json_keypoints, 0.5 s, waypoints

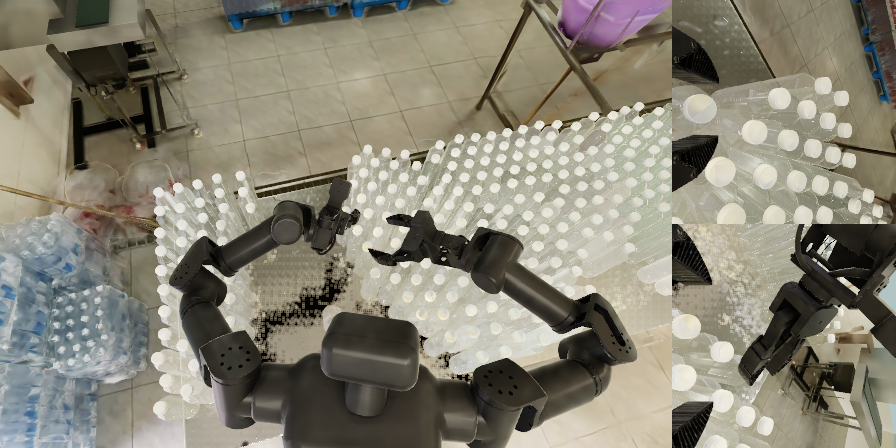R 436 -32 270, 37 79 -50, 91 -42 0, 105. L 536 61 227, 68 -22 -70, -31 -95 0, 50. Camera -15 53 1196, 46 3 -89, 9 -100 1
{"right": {"points": [392.1, -126.1, 329.6, 379.4, -5.5, 269.5, 492.9, -58.2, 269.9]}, "left": {"points": [454.9, 87.6, 312.0, 525.1, 28.0, 227.4, 546.8, 94.6, 227.6]}}

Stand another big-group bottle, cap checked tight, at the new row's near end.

{"right": {"points": [396.0, -118.8, 327.9, 383.5, 2.3, 268.8, 496.9, -50.7, 268.9]}, "left": {"points": [458.9, 89.9, 308.3, 533.9, 47.4, 223.1, 544.7, 79.4, 223.3]}}
